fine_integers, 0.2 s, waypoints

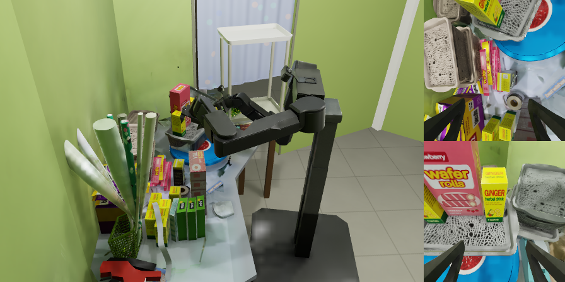R 444 -239 278, 84 -27 -47, -30 -95 0, 74. L 521 58 341, 40 -28 -87, -92 -8 -39, 77. Camera 197 1563 1295, 12 -82 -56, -99 -14 0
44427,-23913,27780,25320,-3986,15301,7441,52082,5835,34063,-21207,20684,-7626,7740

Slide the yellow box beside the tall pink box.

done
